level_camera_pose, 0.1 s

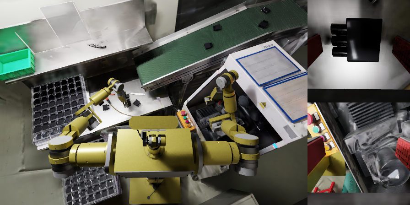R 425 1084 566, -1 100 2, 100 1 0, 83. L -245 1321 707, 18 98 4, 21 1 -98, 83. Camera 1341, -1 88 47, 100 1 0
R606771392499600502600501500083 L439830427518598504521501402083

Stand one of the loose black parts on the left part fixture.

L439830427518598505521501402081
